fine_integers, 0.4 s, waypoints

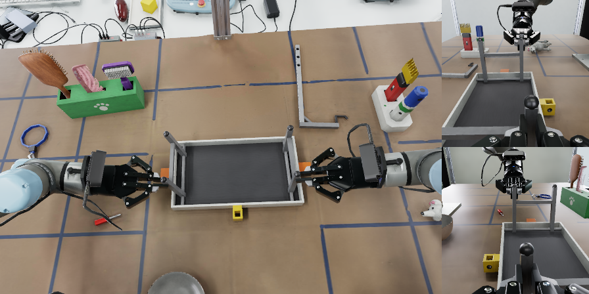R 413 -177 140, 4 96 -27, 100 -4 1, 13. L 412 159 141, -2 -96 -27, -100 2 0, 13. Camera 203 -18 813, 41 4 -91, -2 -100 -6
41324,-17747,13956,-14395,-13945,-11015,1295,41153,15935,14143,13950,-14118,10552,1278

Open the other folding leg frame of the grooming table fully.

41220,-17943,13874,-14386,-13958,-10981,10,41439,16281,13867,13966,-14072,10603,10
